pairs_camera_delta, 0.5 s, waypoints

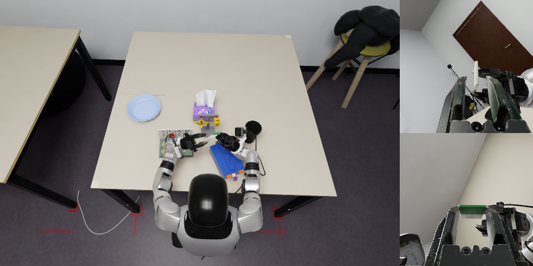R 80 6 947, -71 -51 -49, -56 0 83, 31. L 26 23 931, 89 -23 -38, 34 91 23, 24. Camera 1077, 1 -48 -87

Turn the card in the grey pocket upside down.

R: position x=+0 y=+0 z=+0 rotation rx=-0.1 ry=-0.1 rz=-0.3 grip=-31 | L: position x=+20 y=-4 z=-6 rotation rx=-0.2 ry=-0.8 rz=+0.4 grip=-4
